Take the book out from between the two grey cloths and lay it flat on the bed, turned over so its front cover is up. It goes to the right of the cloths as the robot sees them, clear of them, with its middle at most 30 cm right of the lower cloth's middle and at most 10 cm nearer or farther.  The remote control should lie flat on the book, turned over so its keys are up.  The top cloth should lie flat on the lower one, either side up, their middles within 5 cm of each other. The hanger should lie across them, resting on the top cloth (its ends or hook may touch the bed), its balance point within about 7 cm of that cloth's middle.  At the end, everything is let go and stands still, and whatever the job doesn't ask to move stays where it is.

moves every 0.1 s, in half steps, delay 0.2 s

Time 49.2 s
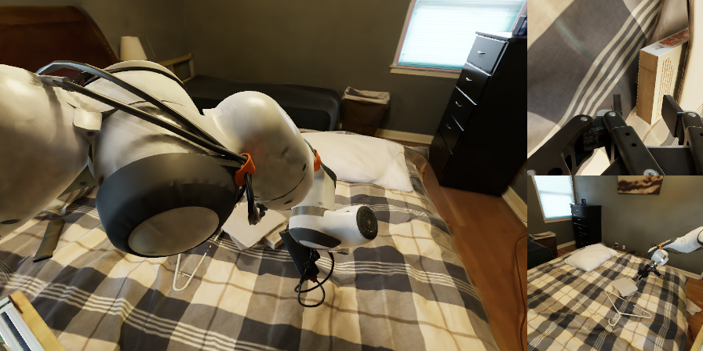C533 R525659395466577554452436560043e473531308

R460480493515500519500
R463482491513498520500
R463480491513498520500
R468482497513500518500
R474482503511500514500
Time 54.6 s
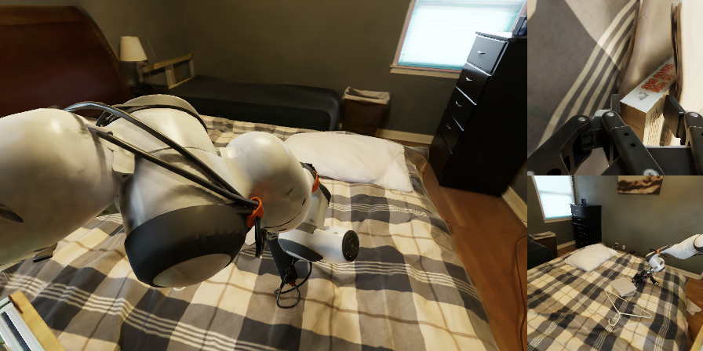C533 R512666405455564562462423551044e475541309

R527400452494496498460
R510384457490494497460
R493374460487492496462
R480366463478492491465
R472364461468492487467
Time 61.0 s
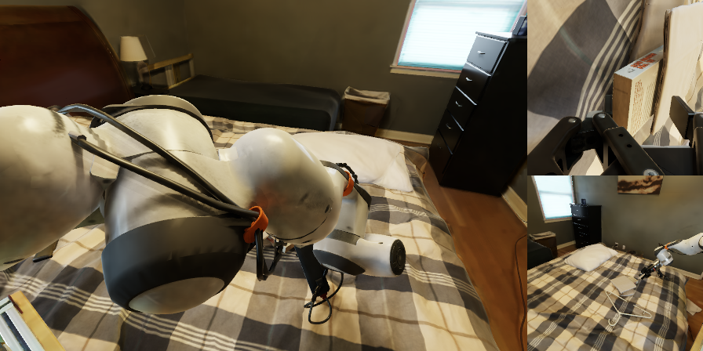C533 R528656391454563563462422550056e477539302

R479536521496506501500
R472550531496506501500
R475560536496508499500
R482554534497508497500
R489546532499508498500
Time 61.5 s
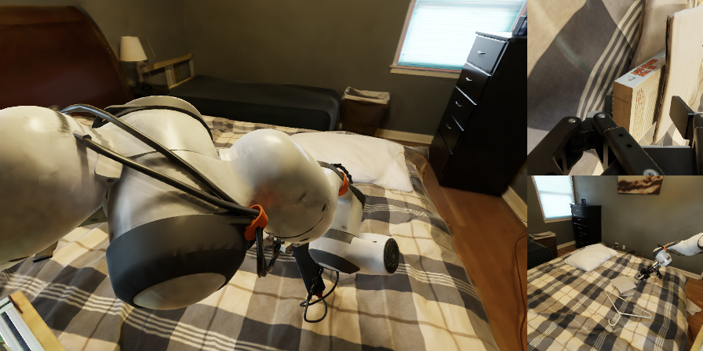C533 R524659393453563562463423551056e477539303

R494534527501508498500
R502526523502508499500
R503520524502510499500
R505518526503510497500
R505516526503510497500
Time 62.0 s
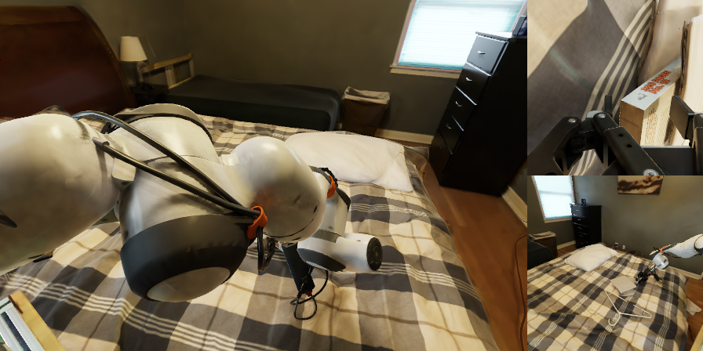C533 R520665396453565560463424553056e476542306

R502514530503508497500
R499512531504508499500
R500510529504508499500
R505510524504510499500
R509510519502510499500
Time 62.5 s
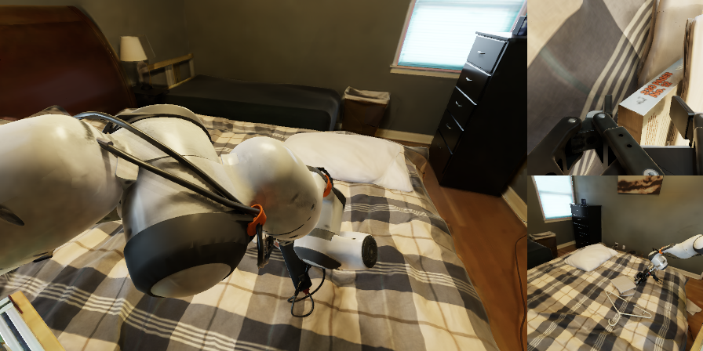C533 R519666398453565560462424553056e476543308

R512508516502510499500
R510508515504510499500
R510508515504510499460
R507508512502508499460
R504506507502504499460
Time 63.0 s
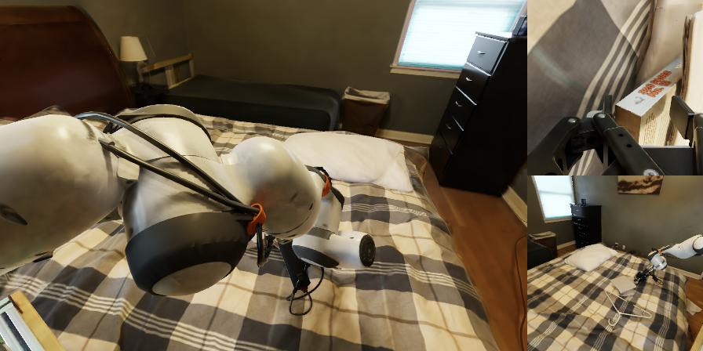C533 R518667400454565561463424554055e476543308

R503504505502502499460
R503504503502500499460
R504504501501500498460
R502504499
R502504499
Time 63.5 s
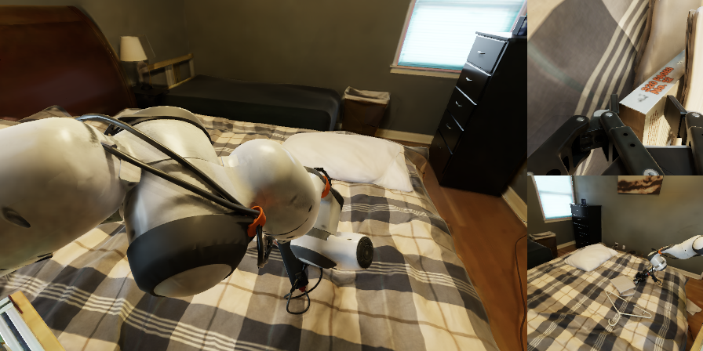C533 R519667401456564563465423554046e476544308

R502504499
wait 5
R503486490
R501470484
R501454475
R499438466
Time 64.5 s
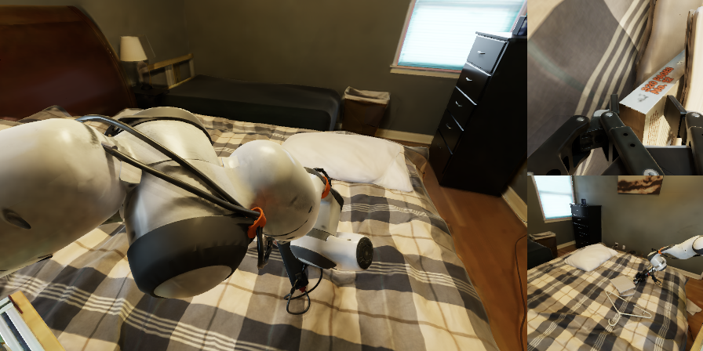C533 R519667401456564563465423553046e476544308

R495422459496500499490
R491410454494498498460
R484398454490498497460
R479390456488498497461
R476384460483498495463
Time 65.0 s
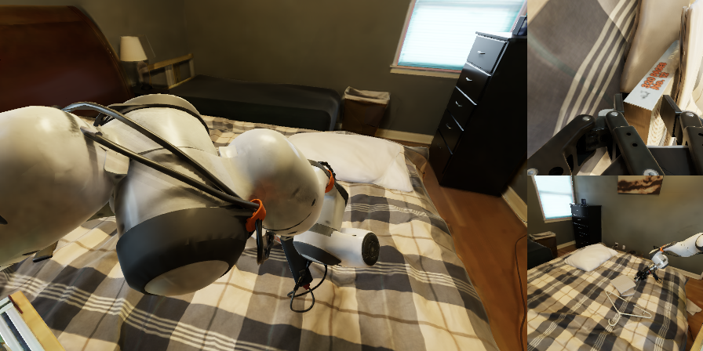C533 R522660400458564564463424553038e476538306

R474380461481498494465
R475380457470498489467
R475384455459498482469
R478394454452498478471
R477400456449498475471
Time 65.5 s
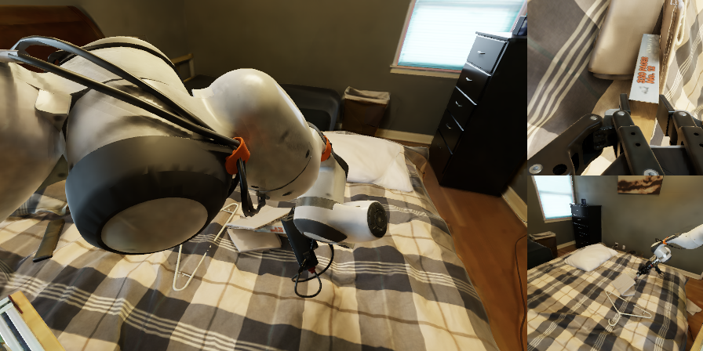C533 R524645397463571559459430558030e470524306

R480412453447498474472
R486424448447500474490
R494436442450502473490
R501444440450504473490
R504448437452504473490
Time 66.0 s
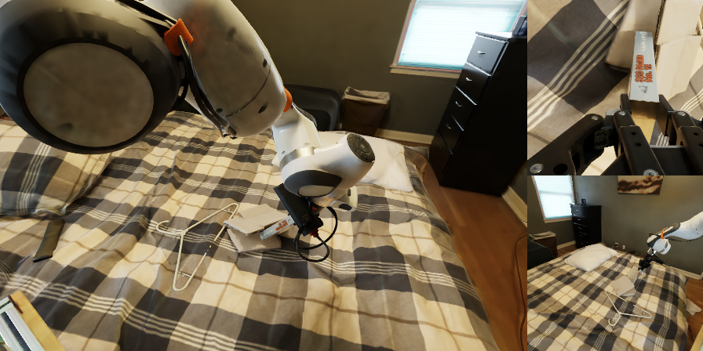C533 R525632395477590536447457573028e459509313

R506450437452504473490
R508448438452504471490
R510446438452504471490
R507428440452506471490
R505408441452506473490
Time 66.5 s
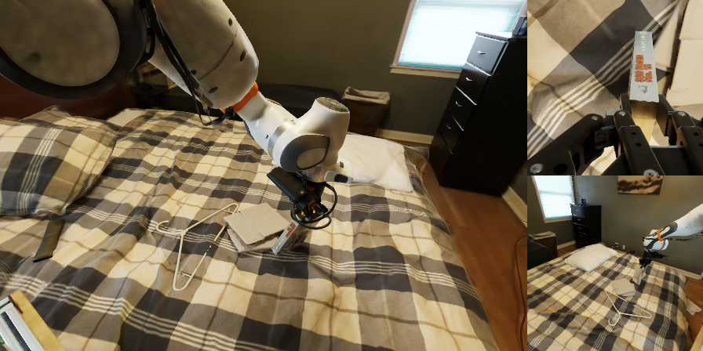C533 R529628390493599512442486580028e450504319

R497418447463508483490
R493432452476508491490
R493450454484508497490
R494464450487508500490
R491468452487508502490
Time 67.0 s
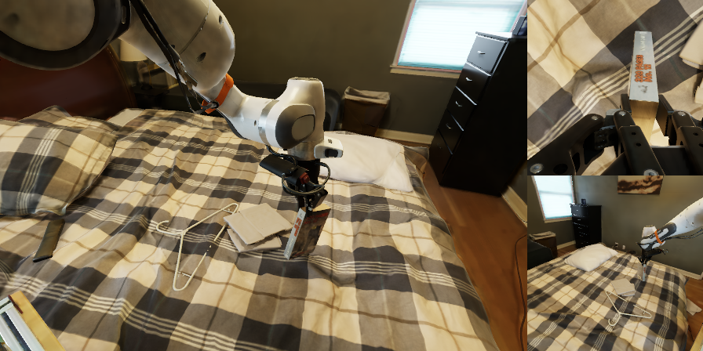C533 R532620387510599491441513580028e443501324

R490470455489508503490
R488470463491506504490
R486476475493504502490
R487488486
R490498493
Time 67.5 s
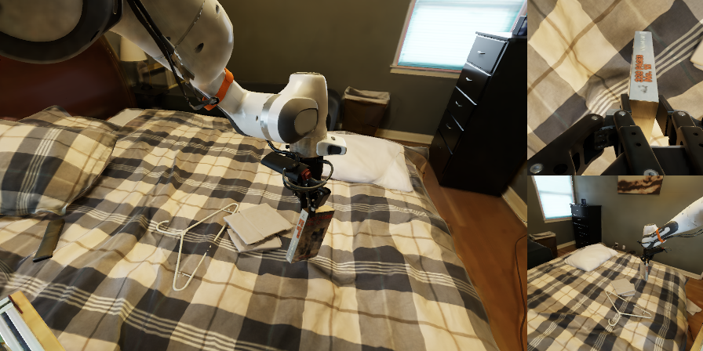C533 R533616383510599486444517581028e442499323

R492506498
R498508499
R502506501
R506502502
R505502504
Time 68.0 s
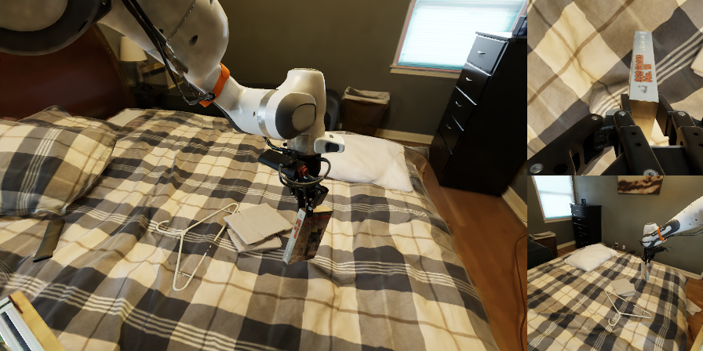C533 R530615381509598484444518581028e441498323

R505502504
R505502506
R505502506
R505502506
R505502506
R505502506
R516514480496500484490
R528526454492502469490
R522528454494502471490
R515534440491504468490
R516532430490504464490
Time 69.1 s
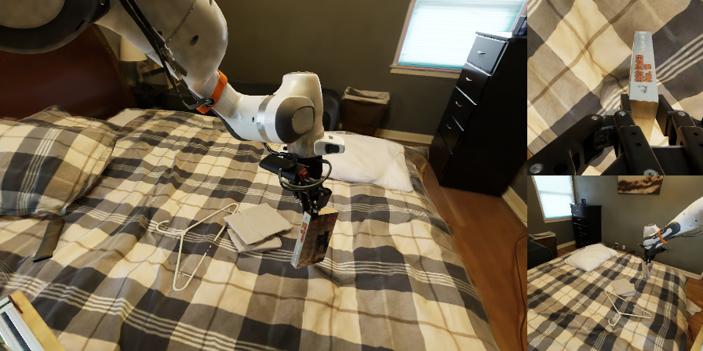C533 R534617378518597482446525581028e440498323

R510522443492504471490
R505530445489504468490
R507538448485504464490
R500554473475502466490
R490574499467502470490
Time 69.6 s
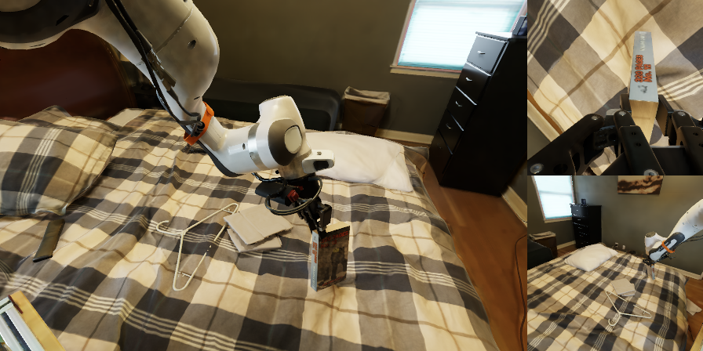C533 R539623368538589474455542578028e437498327

R484576527462502474490
R487570538459502476490
R494558548453502474490
R499550552450502471490
R500554550446502470490
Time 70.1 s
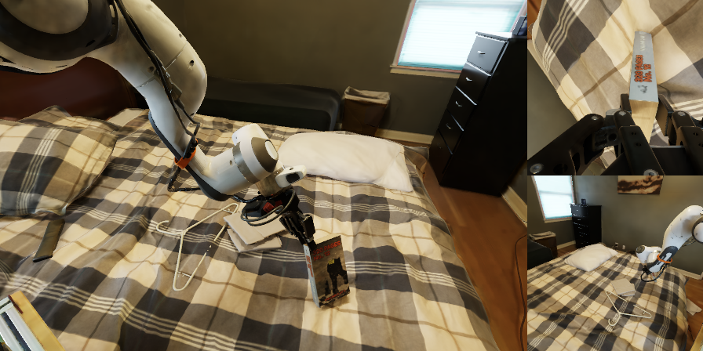C533 R534634369552575458463563568028e431507340

R501560548444502469490
R504566545455502475490
R505570541466504480490
R504574535481504488490
R502578528489506495490
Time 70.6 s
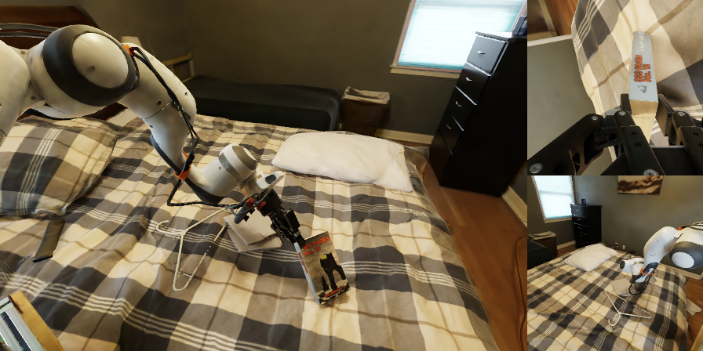C533 R530643379563551441475585546028e425527355

R502562513494508500526
R500546500497508503527
R500538492498508506527
R500528487500508506519
R500520485500510506509
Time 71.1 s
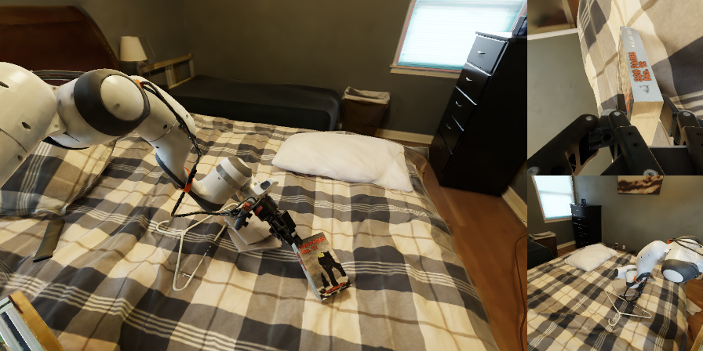C533 R530650385567542439479589540040e425542360

R498518487500510506500
R498516487498508506500
R497512489496504505500
R498506493
hold
